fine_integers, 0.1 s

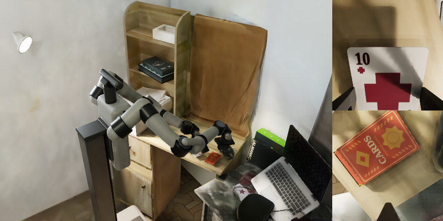R 501 -307 105, 0 23 -97, 97 -25 -6, 0. L 433 -158 30, 2 7 -100, -100 8 -1, 54. Camera -560 -1251 1335, 48 67 -56, 82 -58 0
50099,-30651,10458,-23371,-17992,-2178,0,43283,-15755,3020,-20908,22657,585,5430

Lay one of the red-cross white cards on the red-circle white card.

49986,-29467,9603,-22230,-19883,-1429,0,43430,-14782,5655,-19740,23611,747,4832
